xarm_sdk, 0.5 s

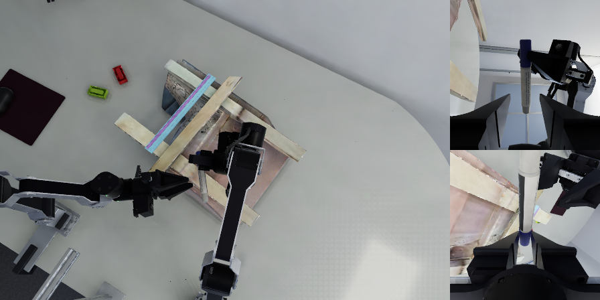R 332 -73 306, -5 67 -74, -46 64 62, 18. L 262 -71 301, 56 -81 15, 0 18 98, 43. Camera 119 -276 1290, 26 16 -95, 50 -86 -1
right.set_servo_cartesian([332.5, -72.6, 305.7, 140.1, 16.0, -157.4])
right.set_gripper_position(173)
left.set_servo_cartesian([261.5, -70.9, 301.1, 81.5, 5.8, 33.8])
left.set_gripper_position(419)

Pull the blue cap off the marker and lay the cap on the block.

right.set_servo_cartesian([332.3, -72.7, 305.8, 140.1, 16.0, -157.3])
right.set_gripper_position(0)
left.set_servo_cartesian([287.1, -107.3, 307.0, 81.5, 5.7, 33.8])
left.set_gripper_position(383)
